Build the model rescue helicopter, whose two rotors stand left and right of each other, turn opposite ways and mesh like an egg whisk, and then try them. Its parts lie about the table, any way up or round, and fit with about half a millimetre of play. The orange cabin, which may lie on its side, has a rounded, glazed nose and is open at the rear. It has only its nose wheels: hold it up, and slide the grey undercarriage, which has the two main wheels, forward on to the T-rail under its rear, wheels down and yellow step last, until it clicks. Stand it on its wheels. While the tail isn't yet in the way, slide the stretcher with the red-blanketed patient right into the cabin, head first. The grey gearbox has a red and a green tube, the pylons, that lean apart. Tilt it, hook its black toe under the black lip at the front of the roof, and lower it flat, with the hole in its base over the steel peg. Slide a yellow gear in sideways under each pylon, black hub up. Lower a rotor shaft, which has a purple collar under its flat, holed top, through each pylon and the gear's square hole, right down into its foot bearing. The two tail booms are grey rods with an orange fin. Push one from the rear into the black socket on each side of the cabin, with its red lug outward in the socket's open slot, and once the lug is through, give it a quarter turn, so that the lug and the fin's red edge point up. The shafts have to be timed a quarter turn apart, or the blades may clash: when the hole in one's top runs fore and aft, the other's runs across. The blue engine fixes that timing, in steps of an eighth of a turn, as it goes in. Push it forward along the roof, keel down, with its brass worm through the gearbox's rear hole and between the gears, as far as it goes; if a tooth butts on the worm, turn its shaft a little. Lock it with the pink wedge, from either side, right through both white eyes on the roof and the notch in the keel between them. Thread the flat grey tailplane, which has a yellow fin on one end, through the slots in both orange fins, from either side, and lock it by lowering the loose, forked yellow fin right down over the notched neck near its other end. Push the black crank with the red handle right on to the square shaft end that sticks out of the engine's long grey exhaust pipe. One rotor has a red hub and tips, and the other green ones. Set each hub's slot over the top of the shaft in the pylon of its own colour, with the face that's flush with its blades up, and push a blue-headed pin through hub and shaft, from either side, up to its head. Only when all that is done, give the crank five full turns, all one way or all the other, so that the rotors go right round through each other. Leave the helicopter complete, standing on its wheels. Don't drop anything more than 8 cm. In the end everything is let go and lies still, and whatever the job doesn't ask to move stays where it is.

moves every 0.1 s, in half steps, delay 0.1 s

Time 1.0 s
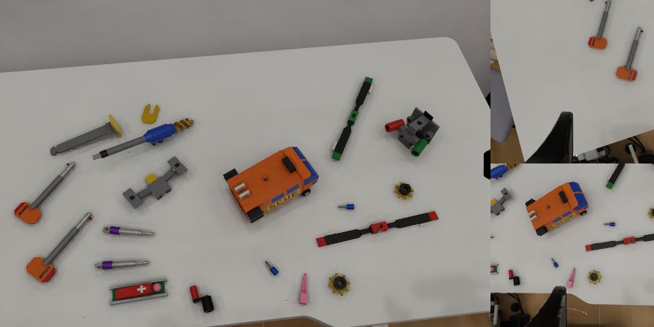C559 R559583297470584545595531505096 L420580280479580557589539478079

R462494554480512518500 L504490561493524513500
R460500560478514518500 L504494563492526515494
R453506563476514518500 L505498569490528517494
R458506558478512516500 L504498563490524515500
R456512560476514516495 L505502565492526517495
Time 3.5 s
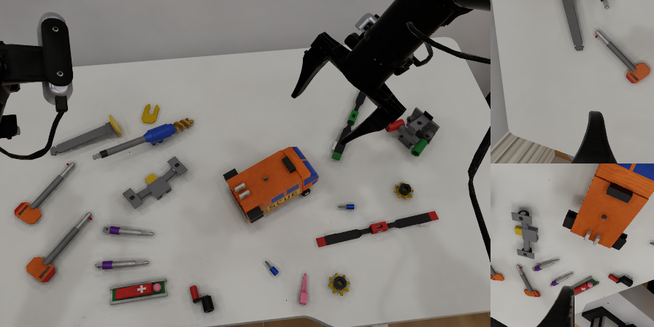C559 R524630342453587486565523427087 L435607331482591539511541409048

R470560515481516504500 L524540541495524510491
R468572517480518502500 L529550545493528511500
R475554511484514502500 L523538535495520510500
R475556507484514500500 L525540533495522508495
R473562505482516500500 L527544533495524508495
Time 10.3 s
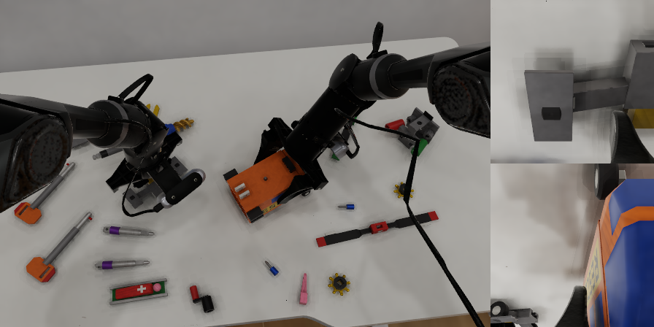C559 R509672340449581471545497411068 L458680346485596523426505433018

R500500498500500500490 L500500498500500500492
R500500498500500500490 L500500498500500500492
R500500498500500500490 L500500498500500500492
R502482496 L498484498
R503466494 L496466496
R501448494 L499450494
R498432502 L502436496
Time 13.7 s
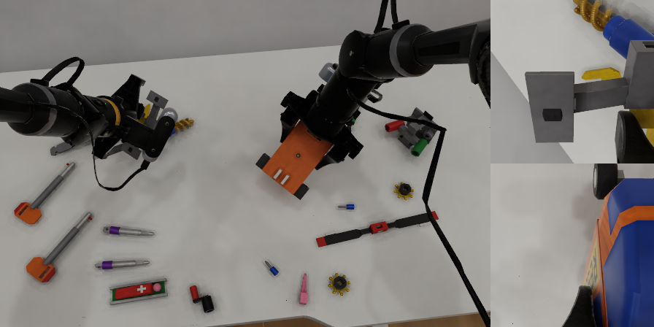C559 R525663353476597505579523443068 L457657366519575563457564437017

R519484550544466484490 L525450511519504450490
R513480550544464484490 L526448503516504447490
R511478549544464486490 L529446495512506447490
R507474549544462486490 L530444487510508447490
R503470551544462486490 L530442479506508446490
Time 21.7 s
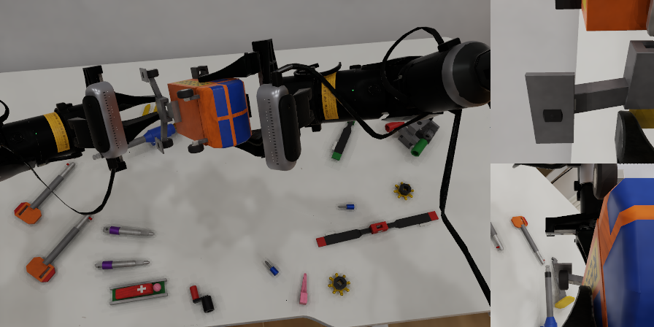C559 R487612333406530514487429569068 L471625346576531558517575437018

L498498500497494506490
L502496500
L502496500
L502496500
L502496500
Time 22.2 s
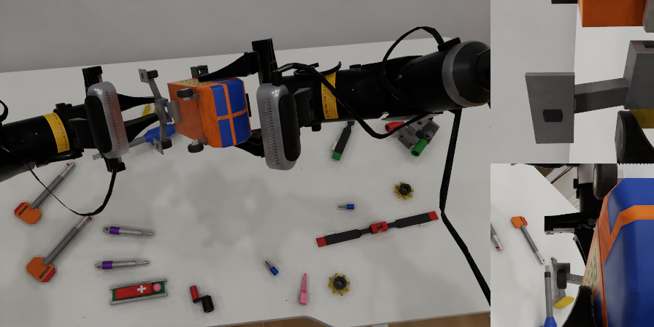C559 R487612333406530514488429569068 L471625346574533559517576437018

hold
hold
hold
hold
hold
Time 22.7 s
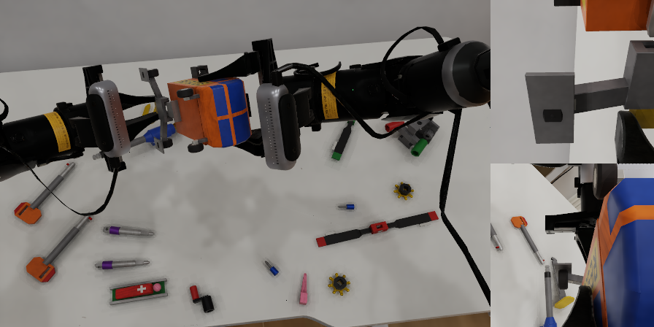C559 R487612333406530514488429569068 L471625346573533559517575436018

L502496498
L504492496500500498490
L505490492
L507490491
L505492492
L504496496
hold
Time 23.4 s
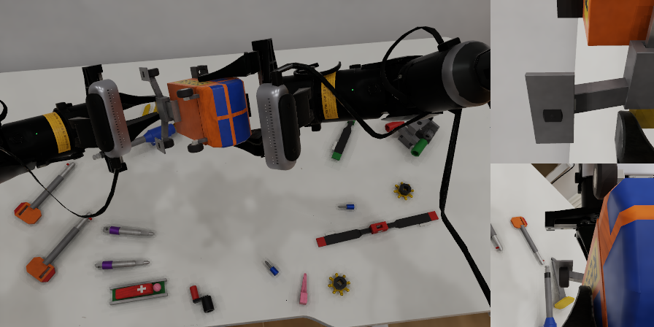C559 R487612333406530514488429569068 L472623345573533560518575436018

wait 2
L505496494
L507492489500502500490
L509488487
L509488487500500500490
L511486487
L511486487
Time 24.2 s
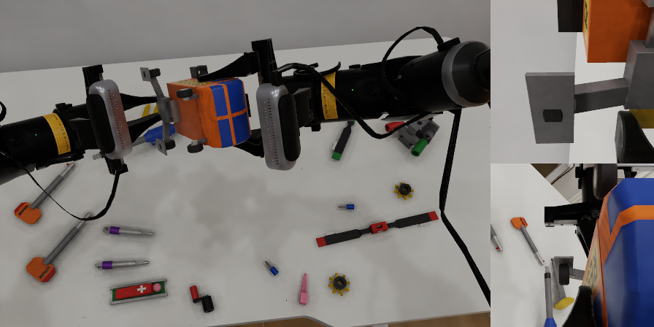C559 R487612332406530514488429569068 L473621343573533560518575436018

L511488487
L509488487
L507492491
L505496494
hold
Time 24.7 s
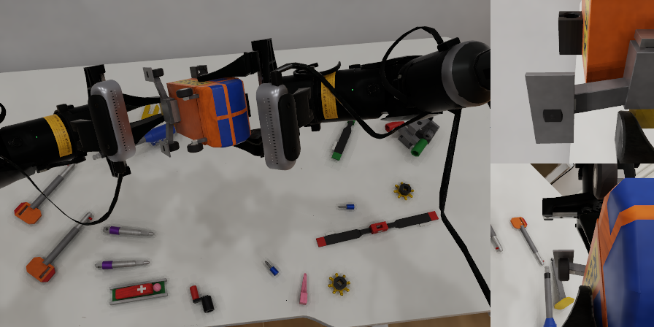C559 R487612333406530514488429569068 L475619341573533560518575436018

hold
hold
L502500498500502502514
L502500498500502502509
L502500500500500502505
hold
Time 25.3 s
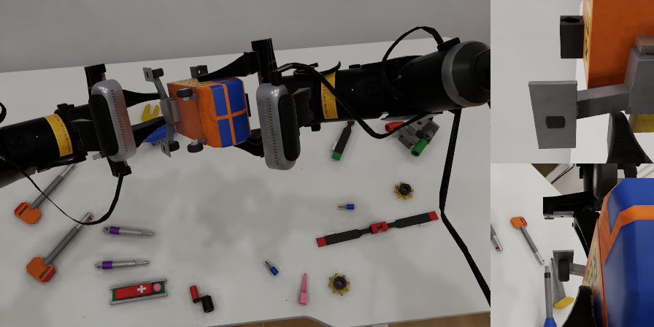C559 R487612333406530514488429569068 L475619341573533560518575436027

hold
hold
L489498493
L481494488
L477492486
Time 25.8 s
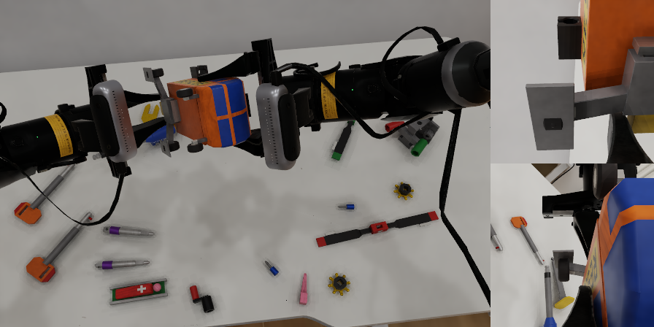C559 R487612333406530514488429569068 L474619340573534560517575436027

L481494490
L487492491
L487492489
L487490487
L487488487
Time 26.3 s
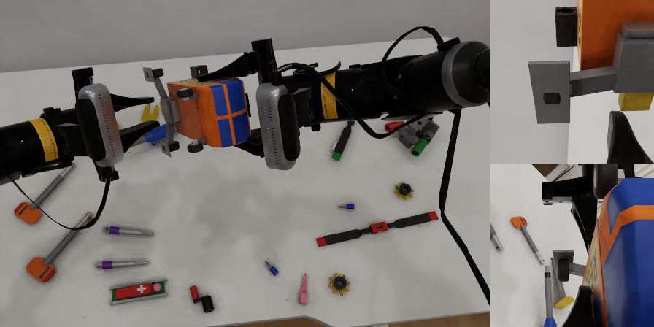C559 R487612333406530514488429569068 L471618338572535560517575436027

L487488487
L493490491
L497492494
L500494496
L500494498
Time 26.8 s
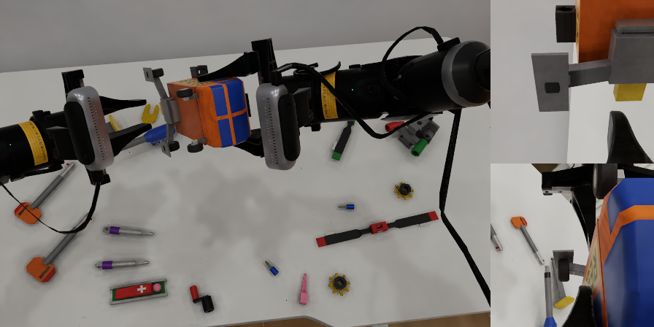C559 R487612333406530514488429569068 L469617337572535560517575436027

L500494498
L500494498
L502494498
hold
hold
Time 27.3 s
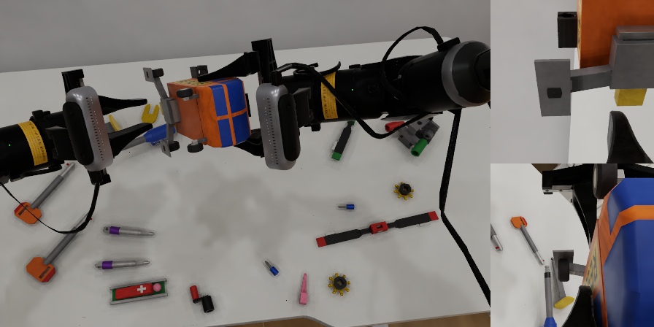C559 R487612333406530514488429569068 L470617337573534560517575436027

hold
hold
R503484514498508500490 L489528491490498503500
R505466527496516502490 L480556480479496506500
R505464529496518502490 L480556482479496508500
R506464539492522503490 L476570475475496509505
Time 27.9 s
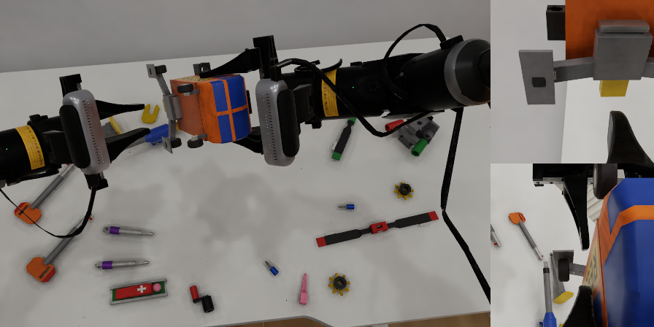C559 R488610336407531519492431572068 L467621334572538558517571432027

R507468547489526505490 L471582469470494513505
R509472553487530505490 L468592462467494513500
R512474558485532505490 L466594456464492514500
R512476558485532505490 L467592452464492514500
R512476556485530505490 L467590450464492514500
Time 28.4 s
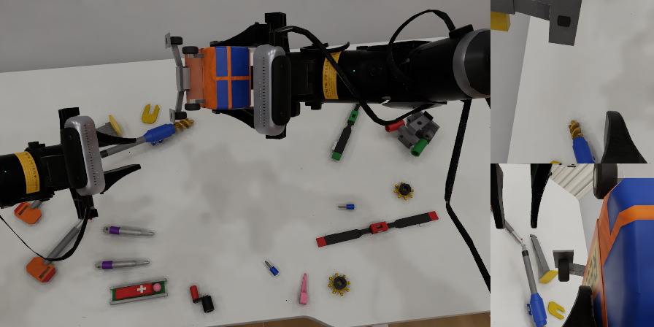C559 R491608345412534534507438578068 L462635327567554551516557419031

R515480554485530507490 L465588446464494514507
R519482552485532507490 L466584442464494514507
R521484552485532507490 L466582440465494512500
R523488553485532507490 L466580436465494512505
R523488553485530507490 L467578432464494514500
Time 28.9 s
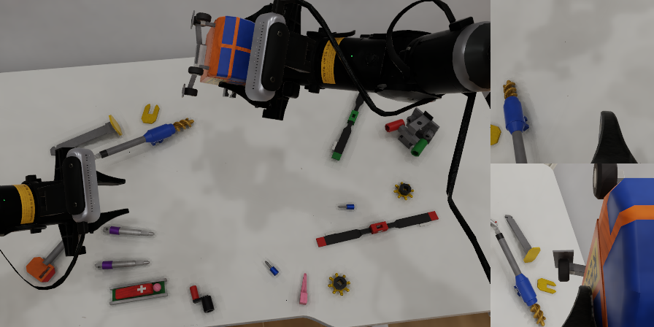C559 R494609354419537547523447582068 L457647319561567542517541410039

R521492548483530506490 L467574428464496514500
R521494546483530508490 L468570424464496514500
R522500544481530508490 L468568420464496514500
R522502542481530508490 L468566420465496512500
R522504539481528508490 L469562414465498512500
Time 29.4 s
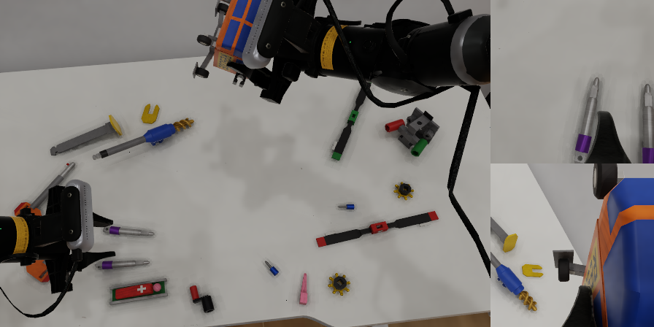C559 R499610362429541557541458581068 L451659306554579529518522404041

R524504537483528508490 L469558412462498514500
R523504535483528508490 L471554411464498514500
R528508537479532508490 L479540435475500511500
R532510540475536509490 L486526460485500507500
R534516538473538511490 L492516479492502503500
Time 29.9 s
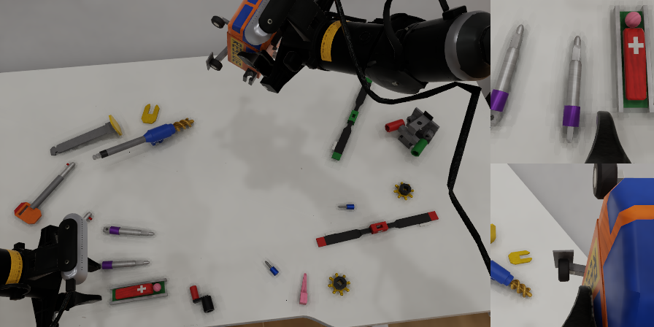C559 R505614368442548565562474574068 L447666295549586515520506402041

R534518536472538513490 L496514483494502503500
R535522532470538513490 L498512484494502503500
R533522528470538513490 L497512486494502503500
R534524524470538513490 L497510490496502504500
R532524519470538513490 L497506492
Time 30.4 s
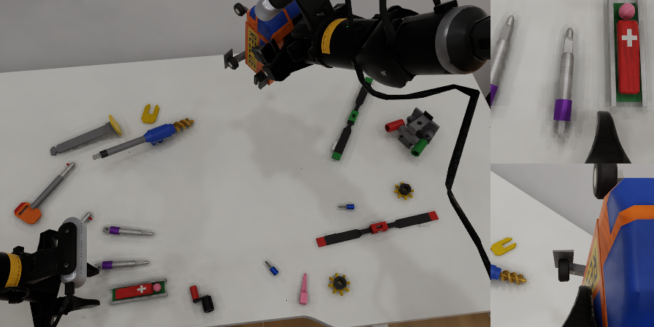C559 R512621373456559568581494558068 L446668293548587513519504402041

R531526515470538513490 L498504496
R527528511470538513490
R519514510481524508490
R515512506483522508490
R514512505485520508490
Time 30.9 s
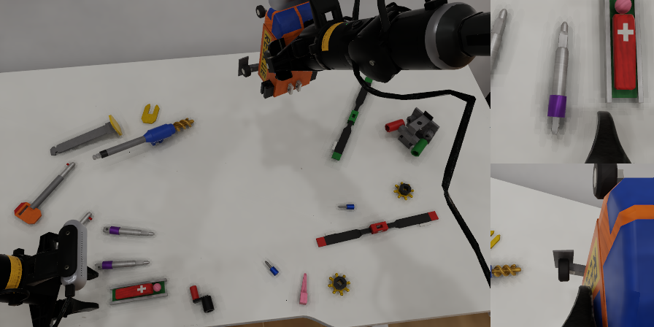C559 R516627373465568564591508540068 L446668293548587513519504402041

R512512505483520508490
R510506505489514505490
R508504505492512503490
R506502505492512503490
R506504505489514505490
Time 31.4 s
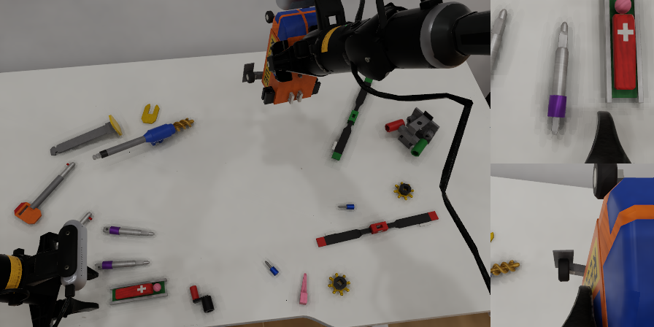C559 R518631372470574561595518526068 L446668293548587513519504402041

R508506503490512503490
R506508501490510503490
R504502502494508501490
R504496504
R501492508
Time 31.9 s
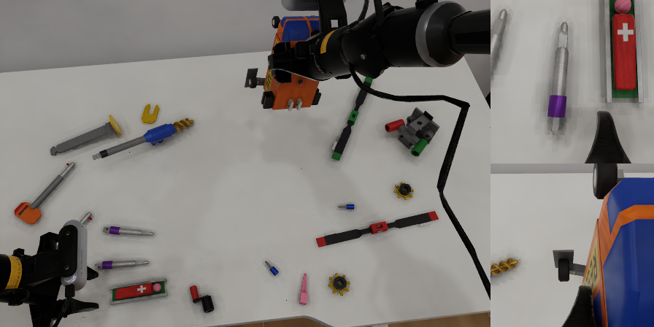C559 R519633371472577558596521517068 L446668293548587513519504402041

R499490508
R499488508504496496490
R499490508504496496490
R499492506
R500494504
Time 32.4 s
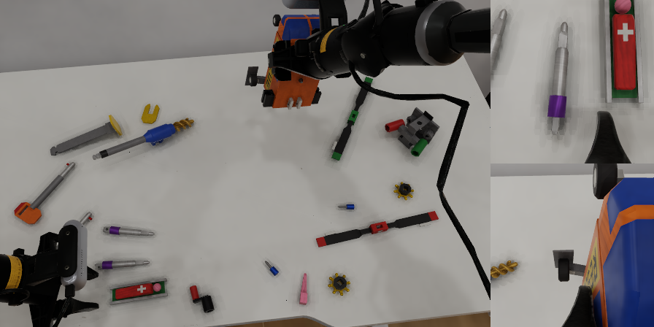C559 R519632372473576558596521518068 L446668293548587513519504402041

R500496502
hold
R505512492487510505490
R507526487477520510490
R506538479467528513490
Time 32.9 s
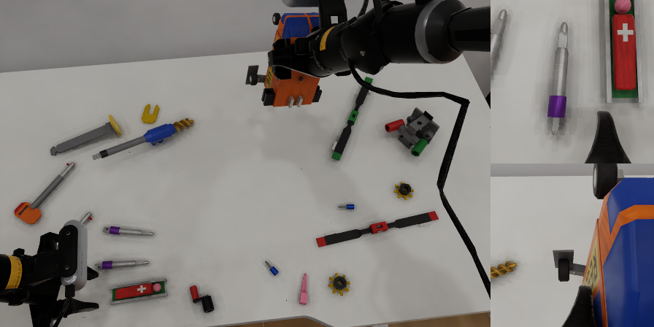C559 R519633371474579555596523512068 L446668293548587513519504402041

R507546473462532514490
R505548468460534516490
R502546466460534518490
R498542466460534518490
R494540463460534516490
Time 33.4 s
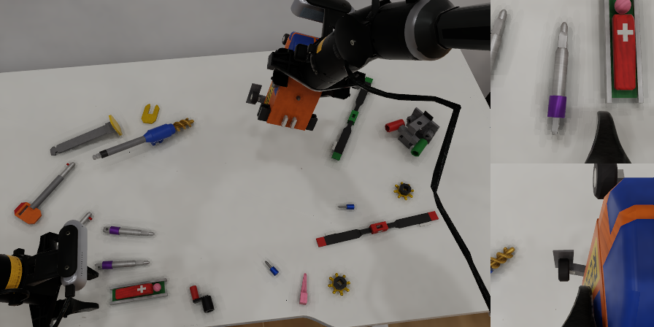C559 R520641366476589539593532484068 L446668293548587513519504402041

R490538459460532516490
R486538456458532516490
R483538454456530518490
R479536452456530518490
R477534449456530518490
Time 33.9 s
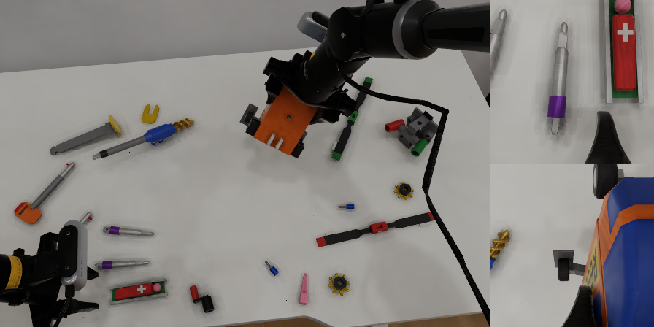C559 R517647359474594523585534459068 L446668293548587513519504402041

R473530447454528517490
R471528447454528517490
R470526445452526517490
R466522444452526519490
R464520444450526519490
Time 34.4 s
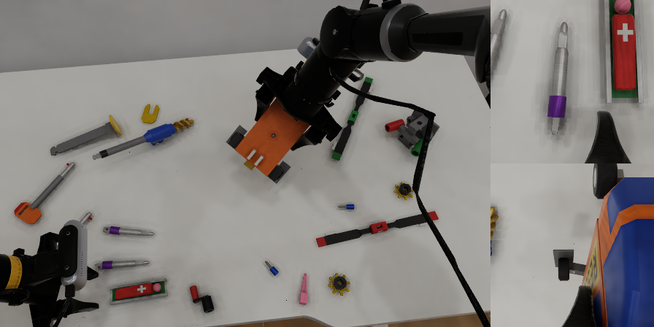C559 R510652350465594501570527434068 L446668293548587513519504402041

R460518444450524519490
R458514443450522521490
R458514443448522521490
R455512445448522521490
R453514447446520520490
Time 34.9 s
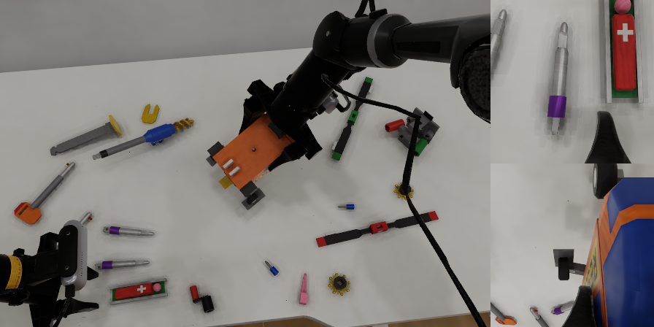C559 R502654344454587484557516420068 L446668293548587513519504402041

R453514447445520522490
R461528454452516521490
R470534461460510516490
R477536467469508513490
R481528470475506511490
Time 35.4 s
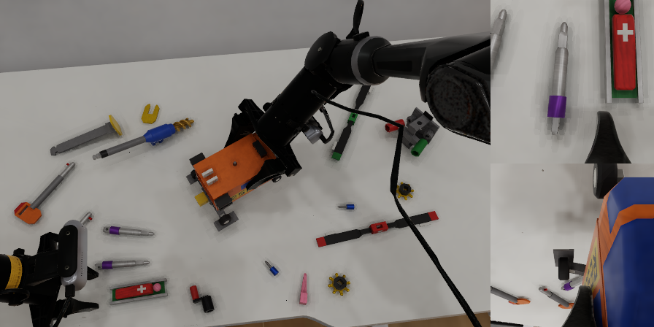C559 R495661339443577471548502412068 L446668293548587513519504402041

R487522474479504510490
R490516479483502508490
R494512479487500507490
R496510479487498505490
R496510479489498505490
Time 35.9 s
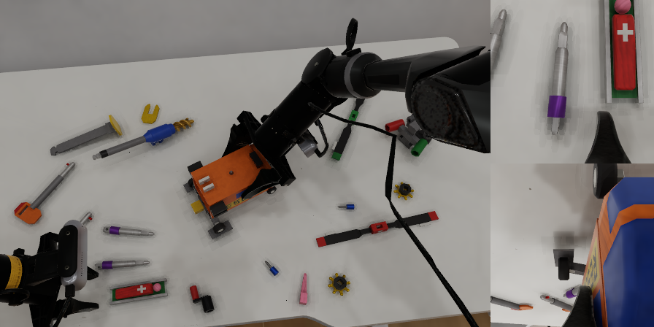C559 R494666338441575469545499411068 L446668293548587513519504402041

R496512481489500505490
R496510479489500505490
R496506481489500505490
R496502483489500505490
R496498483489500505490
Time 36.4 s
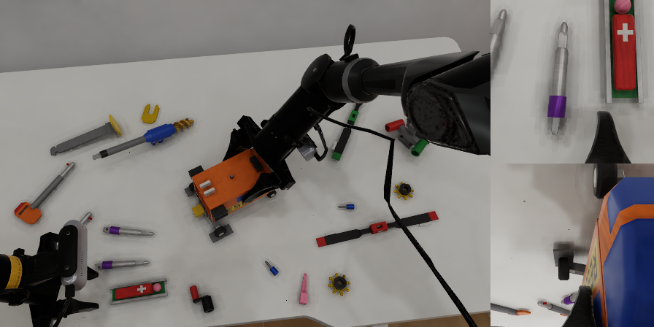C559 R494668338441575469546498411068 L446668293548587513519504402041

R496496483489500505490
R496496481489500505490
R496496481489500505490
R498498482489500505490
R500498484492498503490
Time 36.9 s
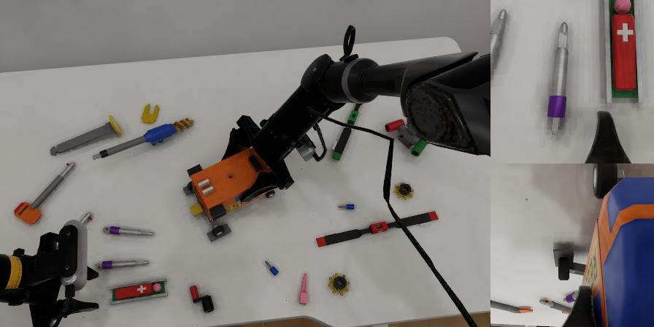C559 R494668338440573468545497411068 L446668293548587513519504402041

R501500488
R501500492
R500500496
hold
hold
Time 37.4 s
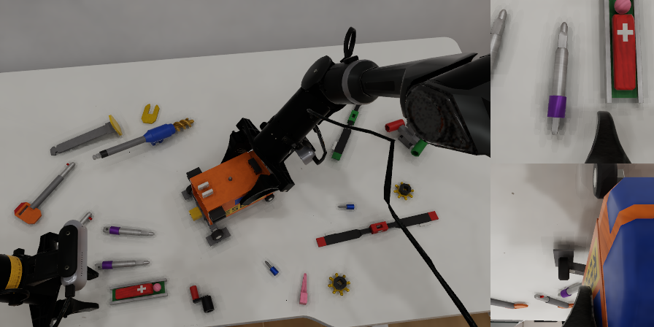C559 R494668336440572465546496411068 L446668293548587513519504402041

hold
R500506498
R500512496
R500514498
R500514500
R500510504
R497504506
R497504506
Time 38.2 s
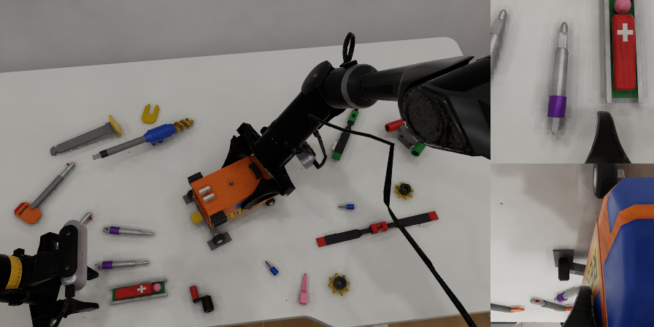C559 R494669335440572465546495411068 L446668293548587513519504402041

R497504506
R497504506
R497504506
R499504506
R500504504
R500504504
R500502504
hold
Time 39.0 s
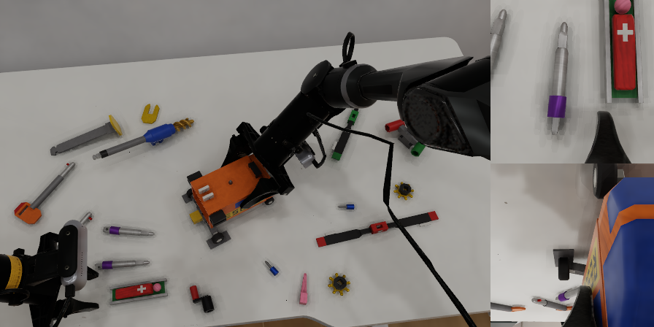C559 R494670336440571465546495411068 L446668293548587513519504402041

hold
hold
R500502500502500500514
R500502500502500500514
R502502500500500500509
R502502498
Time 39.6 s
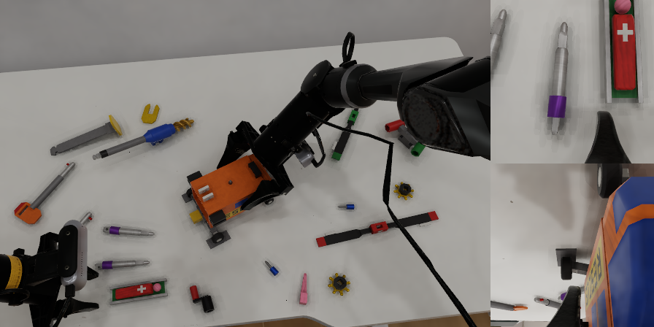C559 R493670336439572466546496411080 L446668293548587513519504402041

R502502498
R502502496
R512490501
R521478506
R531468509
R535462510
R526472505
R516486498
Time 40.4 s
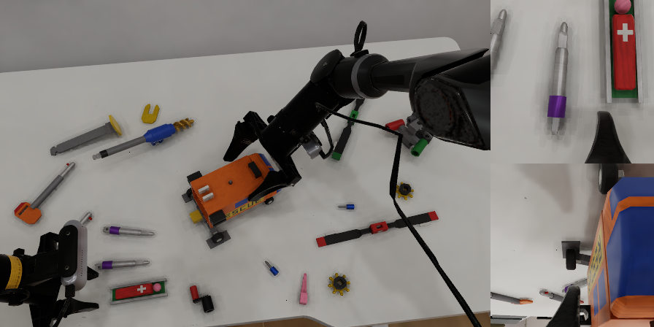C559 R497665339438571467545498411080 L446668293548587513519504402041

R509494493
R507496491
R507496493
R507496493
R505496494
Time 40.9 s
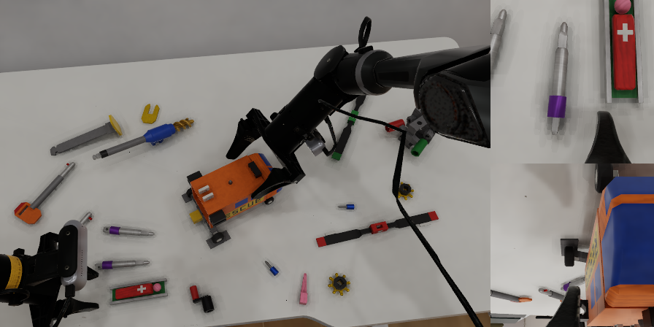C559 R498664339439571466546497411080 L446668293548587513519504402041

R504496496
hold
hold
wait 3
L506510503
L514520505
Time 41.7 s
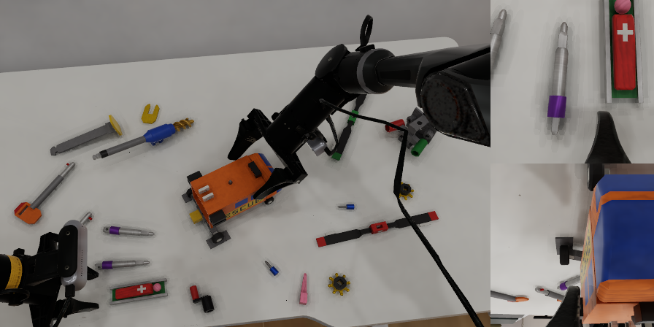C559 R498664338439571465546496411080 L446668292548587512518504402041

L517526508
L515528514
L508518517
L508516517
L510516517
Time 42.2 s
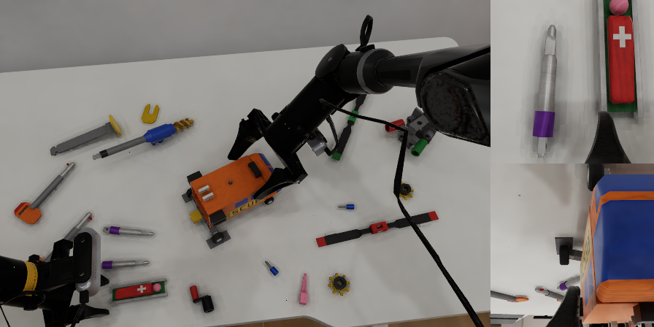C559 R498664338439571465546496411080 L449673292547587510518502402041

L510516517
L508510517
L508508517504498496500
L510510517504498496500
L508506517
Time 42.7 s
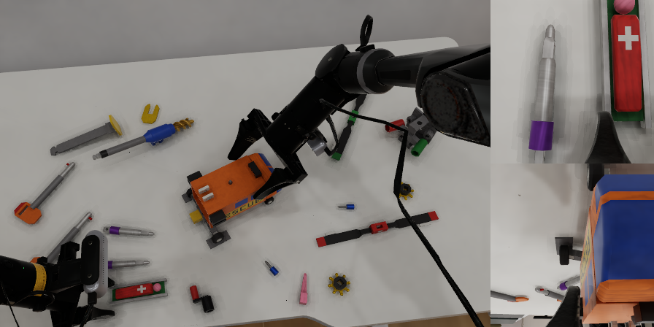C559 R498664338439571465546496411080 L451676292548587510518502402041

L508506517
L507510515
L505510513
L503508510
L501508508
